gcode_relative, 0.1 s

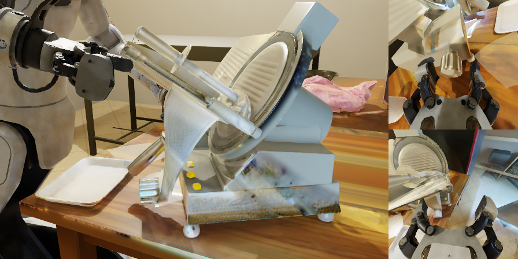R 457 -347 293, 92 27 -29, 27 -96 -1, 120. L 378 124 73, 51 -84 -20, -82 -40 -42, 76. Camera 707 -825 387, -28 90 -32, 96 29 -1

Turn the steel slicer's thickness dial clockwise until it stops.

T2 G91 G1 X-0.1 Y0.3 Z-0.1 A-4.8 B9.6 C-0.1 S76.4
